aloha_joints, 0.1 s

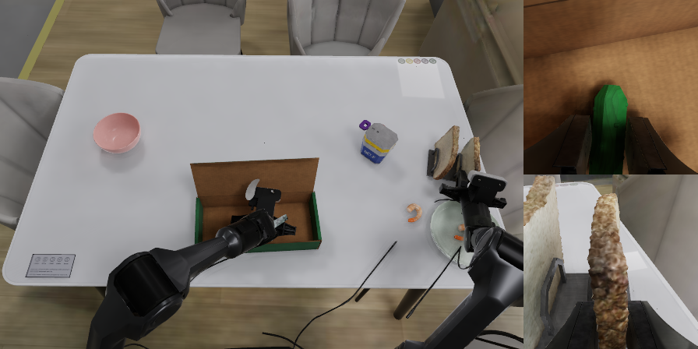R joints -38 125 -60 -30 -48 16, 460 -566 51, 91 -28 -30, -29 -96 0, 14. L joints -49 120 -81 24 37 -55, 343 -24 21, 40 -8 -91, -20 -98 0, 20. Camera -3 -5 896, 49 -1 -87, -1 -100 1
[-0.860, 2.096, -1.406, 0.418, 0.648, -0.959, 0.24, -0.665, 2.187, -1.044, -0.515, -0.831, 0.280, 0.17]

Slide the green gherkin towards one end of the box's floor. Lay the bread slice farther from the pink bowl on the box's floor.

[-0.872, 2.103, -1.444, 0.407, 0.679, -0.979, 0.18, -0.668, 2.151, -1.039, -0.534, -0.805, 0.304, 0.10]
